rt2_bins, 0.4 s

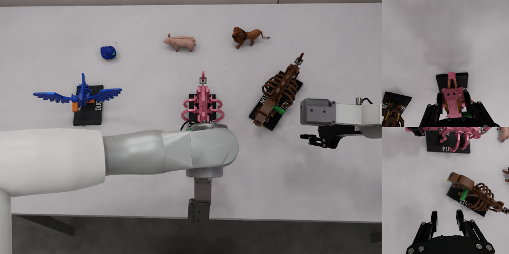R 444 -251 186, 32 45 -83, 94 -8 32, 32. L 440 -35 81, 37 -3 -93, 6 100 -1, 35. Camera 156 -5 848, 41 0 -91, -3 -100 -1

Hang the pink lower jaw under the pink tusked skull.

0 128 128 128 128 128 128 139 129 127 130 130 130 139 255
